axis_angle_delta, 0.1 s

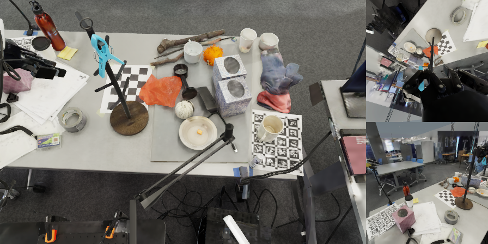R 548 -25 456, 34 -46 -82, 67 73 -13, 45. Camera 109 -359 997, 45 -1 -89, -2 -100 0

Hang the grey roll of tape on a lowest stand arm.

position: 0.6 3.8 -3.6; rotation: 0.49 0.74 0.46 12.1; gripper: 4.6
